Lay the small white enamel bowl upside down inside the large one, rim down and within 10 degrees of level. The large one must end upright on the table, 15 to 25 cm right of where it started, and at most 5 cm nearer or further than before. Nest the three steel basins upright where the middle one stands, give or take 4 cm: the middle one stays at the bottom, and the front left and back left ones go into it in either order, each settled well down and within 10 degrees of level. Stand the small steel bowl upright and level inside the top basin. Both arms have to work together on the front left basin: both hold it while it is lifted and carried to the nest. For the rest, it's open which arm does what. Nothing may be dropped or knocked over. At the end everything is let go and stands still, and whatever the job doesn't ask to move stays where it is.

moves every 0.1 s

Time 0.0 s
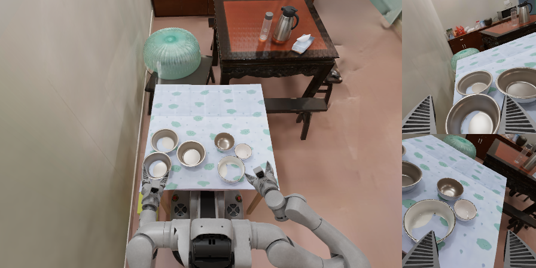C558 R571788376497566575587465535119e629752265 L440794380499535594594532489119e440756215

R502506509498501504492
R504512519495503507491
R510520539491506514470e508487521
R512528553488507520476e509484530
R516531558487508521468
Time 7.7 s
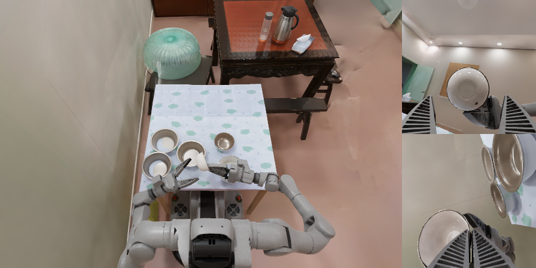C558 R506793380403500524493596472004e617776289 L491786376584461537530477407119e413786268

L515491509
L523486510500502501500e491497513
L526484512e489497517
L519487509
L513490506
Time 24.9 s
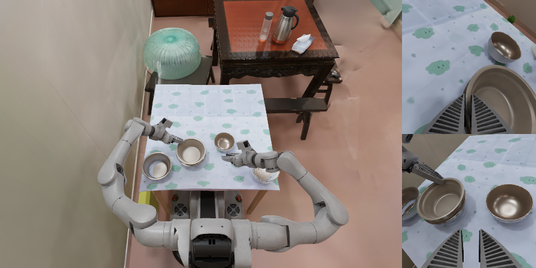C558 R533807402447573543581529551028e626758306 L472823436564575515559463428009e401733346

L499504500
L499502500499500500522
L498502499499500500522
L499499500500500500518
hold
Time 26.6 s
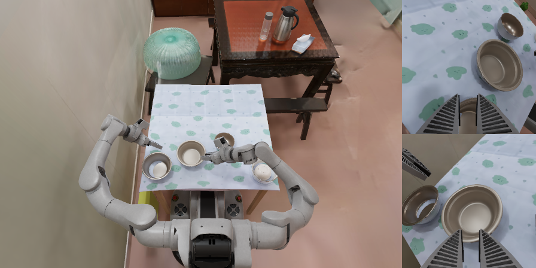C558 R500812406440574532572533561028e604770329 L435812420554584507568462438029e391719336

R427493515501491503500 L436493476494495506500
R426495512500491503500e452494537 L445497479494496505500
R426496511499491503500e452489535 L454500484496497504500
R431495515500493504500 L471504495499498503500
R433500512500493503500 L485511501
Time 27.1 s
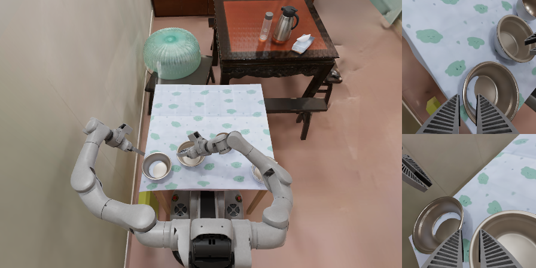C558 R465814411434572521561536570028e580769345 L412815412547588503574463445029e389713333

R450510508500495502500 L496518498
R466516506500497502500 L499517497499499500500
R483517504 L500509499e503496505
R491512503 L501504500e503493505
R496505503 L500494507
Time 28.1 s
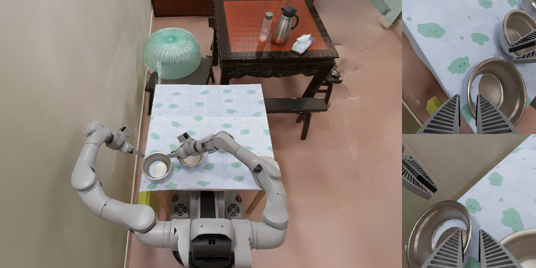C558 R453822413432571517558538573028e570767348 L411820411547588503575462446029e389713334

hold
hold
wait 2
R494506502 L505508500
R488512503 L509515500
R482515503 L513522499
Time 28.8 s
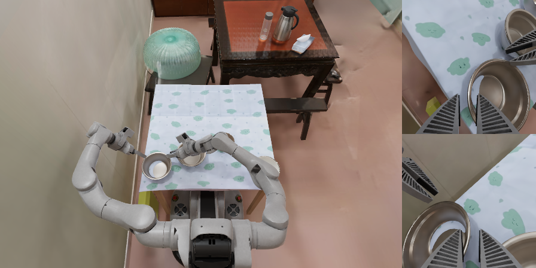C558 R450825415432571518558537572028e568768348 L413823412547588504575463446029e390714334

R480516504 L514525499499502500500
R483511502 L511520497
R488506501 L508514498
R494503500500501500494 L503507499500500500493
R497500500500501500494 L502502499500500500493
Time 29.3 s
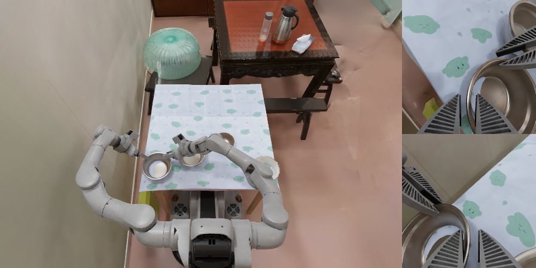C558 R445830417432571519559537572024e563768348 L417830412546589503574463445024e391717336

R498500498500500501474 L501501499500500500474
R498500497499500501478 L500501498500500500478e501495502
R499502498499500500492 L500500498499500500492e501495502
R500500500500500500492 L500500500500500500492
R500500500500500500492 L500500500500500500492
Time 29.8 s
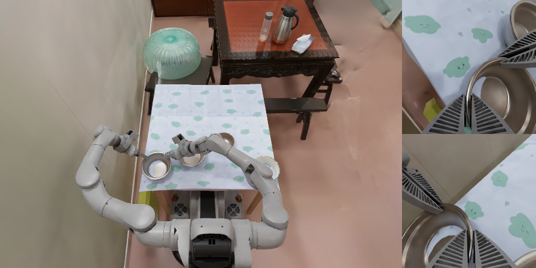C558 R444829416431570518558538572009e562768348 L417831412546589503575463445008e391716337

R500495500 L500496499
R500496500 L500495498
R500497500 L501497498
L501499498
L501499498
L501499498
L501499498
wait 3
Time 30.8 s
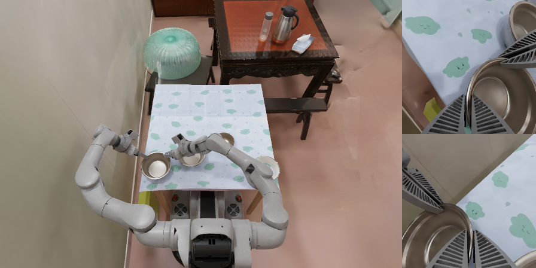C558 R444828416431570518558538572009e562767349 L417830412546589503575463445008e391715336

R500490501 L501490500
R500479501 L501479500
R501463502 L501463501
R502452502 L502452501
R509455506 L510454505
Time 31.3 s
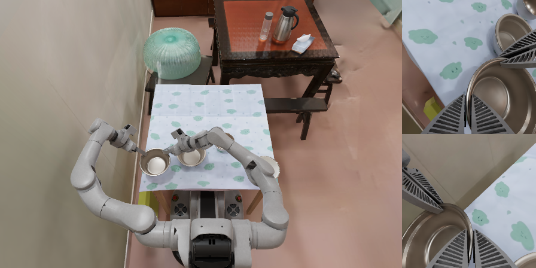C558 R445813416431571518558538572009e563763351 L418814412546589502575463445008e390709335

R516463509 L517462508
R530476515 L530476514
R540486519501501500492 L540486518500502500492
R548495520 L548495520
R551499522500502500492e539488502 L552499521e521495526
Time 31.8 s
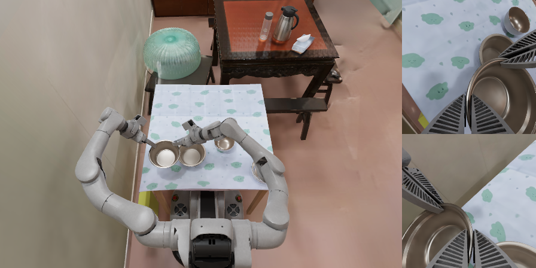C558 R463804423431570519558538572009e574758354 L435805419546589502574463444008e395706341

R554501521e540486500 L554502520e524496527
R553497524 L553498524501502500493
R553499524501502500492 L553499523
R553501522 L553502521
R546505518500502499492 L546506517499502500493
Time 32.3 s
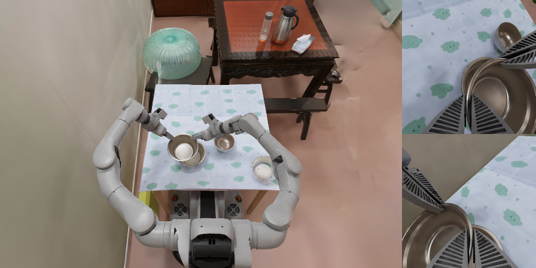C558 R488804433432570520560538571009e589752353 L461805429546589502573463443008e408705353

R538507515 L538509514
R522510510 L523511508
R510511505 L510512504
R503508502e505498498 L503508501e504498502
R501504502e505497499 L501505500e502496501
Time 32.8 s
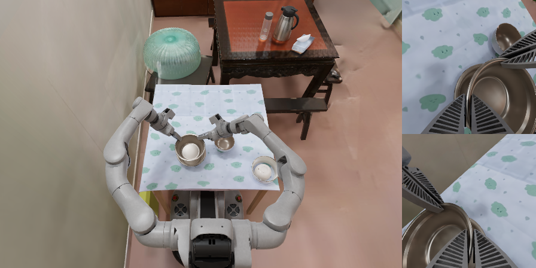C558 R496808435433571520560538570009e594751352 L468809432546589500572462442008e415707358

R501497505 L501498503
R501498503 L501499502
R501500502
R501500502
hold
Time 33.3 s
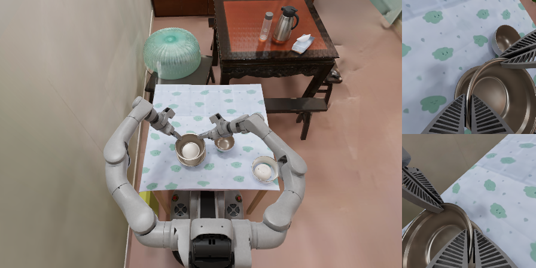C558 R496808435432571521561537570009e594751352 L469809432546589501572463442008e416707358

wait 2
R500511501 L501511500
R501522501 L501522500
R501531499 L502532498
R501536499 L502536498
R501528499 L501529498
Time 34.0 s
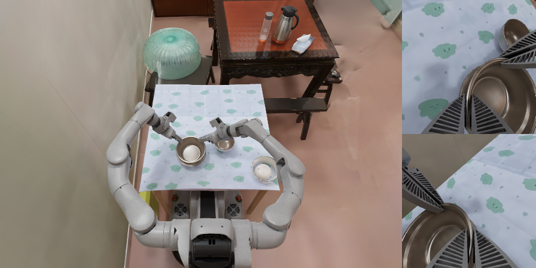C558 R497819436432571521561537570009e594754350 L469820433546589501572463442008e417712359

R500519499 L501520498
R500510499 L500510498
R499505499 L499505498
R499502499500500501522 L499502499500500500523
R500502499500500501522 L499502499500500500523e502494501
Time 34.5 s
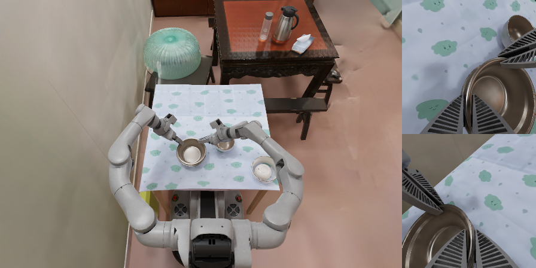C558 R497822437432570522561537570020e593756349 L470824432547588500572462442020e417714360

R500502498499500500518 L499502499500500500518e502494501
R499503496 L496498506
R498502496 L498500502
R499501498 L499503498
R499501498 L499502499
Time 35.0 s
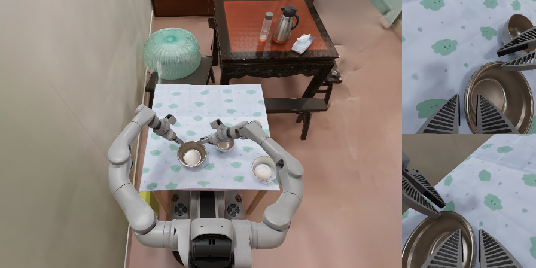C558 R497822436432570521561537570029e593756349 L469824432546589501572462442030e418713360

R499501498
hold
hold
hold
hold
R505490499 L499494500
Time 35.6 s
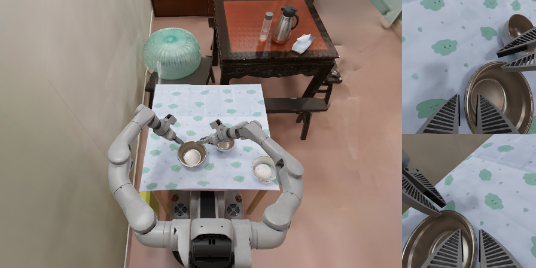C558 R497822435432571521561538570029e594756348 L469824433547588501572462442030e417712360

R510481497 L497489500
R531475500501505498500 L490476498
R548473503502509497500 L484467497
R564488503502513494500 L471468493501500501538
R572500504502517493500 L461474488501500501538
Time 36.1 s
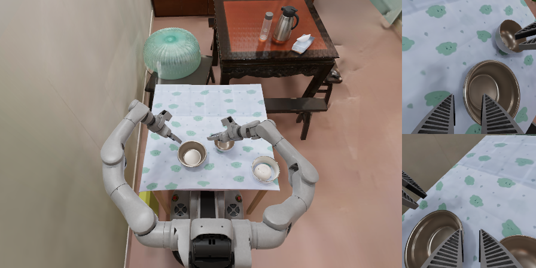C558 R517811436439573532572533561029e606753342 L462811430547588501572462442056e413706356

R576505503502518492500 L458479487500499501540
R576505503502518492500 L461482488500499500532
R569506505502517493500e524503469 L469486491500500500537
R565509506502517494500e519504472 L475488493501500500524
R541525500500511496500 L484492496501500500516
